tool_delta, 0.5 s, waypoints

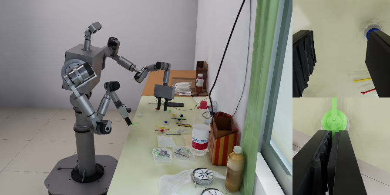R -114 794 1695, 41 90 13, 31 0 -95, 3. L 111 752 1838, -13 97 -22, 86 0 -52, 42. Camera 843, 0 34 94, 100 0 0

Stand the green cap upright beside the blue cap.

R656483546530501438497 L480500507500500500501
